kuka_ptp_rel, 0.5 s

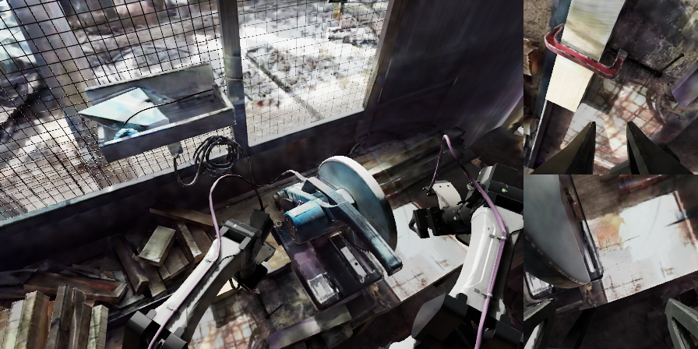R joints -40 89 102 -82 -19 -37, 281 -395 301, 47 2 -88, 2 -100 -1, 90. L joints -33 87 78 -77 -6 11, 239 96 179, 10 5 -99, -69 -72 -11, 25. Camera -90 59 908, 70 -4 -71, -9 -100 -3

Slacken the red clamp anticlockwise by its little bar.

L: PTP_REL {A1 -8.84, A2 11.07, A3 3.36, A4 0.10, A5 0.26, A6 2.02}
L: GRIP(24.4)
